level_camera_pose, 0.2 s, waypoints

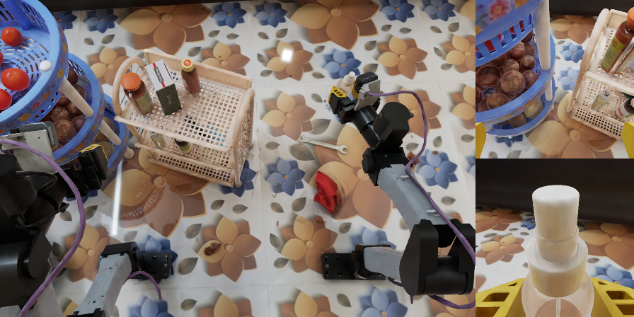R 269 746 456, -36 15 92, 93 -1 37, 39. L -309 562 207, -9 56 83, 99 -2 13, 93. Camera 987, 0 94 33, 100 0 0
R567687364464515592593499537039 L423641302491556583599498513093

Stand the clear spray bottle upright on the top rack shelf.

R555670362466511593594499534034
